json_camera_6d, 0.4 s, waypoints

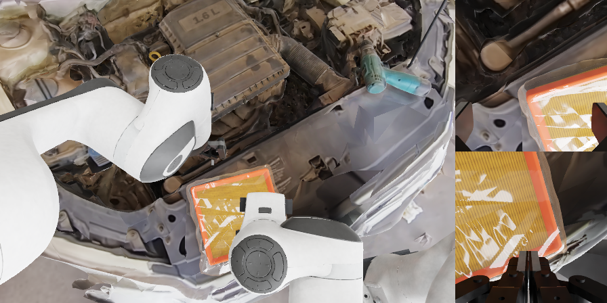R 87 178 739, 15 13 98, 99 2 -15, 1. L -79 17 762, -4 37 93, 100 4 2, 85. Camera 896, 0 -40 -92
{"right": {"position": [0.087, 0.178, 0.739], "rotation": [0.036, -0.992, 0.123, 0.988, 0.017, -0.154], "gripper": 0.001}, "left": {"position": [-0.079, 0.017, 0.762], "rotation": [0.031, -0.927, 0.374, 0.999, 0.043, 0.024], "gripper": 0.085}}

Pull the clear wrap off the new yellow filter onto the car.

{"right": {"position": [0.063, 0.241, 0.740], "rotation": [-0.201, -0.976, 0.089, 0.972, -0.210, -0.106], "gripper": 0.000}, "left": {"position": [-0.014, 0.012, 0.789], "rotation": [-0.205, -0.911, 0.358, 0.978, -0.174, 0.117], "gripper": 0.085}}
